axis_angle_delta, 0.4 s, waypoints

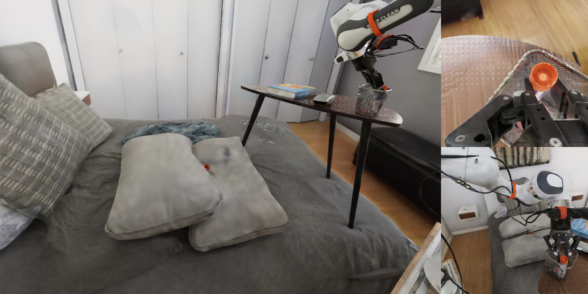R 439 -421 70, -45 -46 -76, -68 73 -4, 26. Camera 81 647 245, 70 -56 -44, -60 -80 6

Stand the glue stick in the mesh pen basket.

position: 0.0 0.0 0.0; rotation: -0.55 -0.46 -0.69 0.1; gripper: 4.1
